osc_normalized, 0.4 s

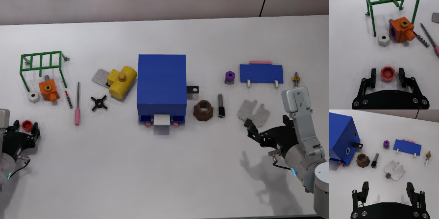R 487 -287 182, 79 13 -60, 16 -99 0, 69. L 601 294 24, 85 -17 -50, -20 -98 0, 43. Camera 114 -25 1039, 45 -4 -89, -9 -100 0

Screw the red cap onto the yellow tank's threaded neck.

[0.000, 0.000, 0.000, 0.000, 0.000, 0.000, -1.00, 0.041, -0.010, -0.037, 0.000, 0.000, -0.010, 1.00]
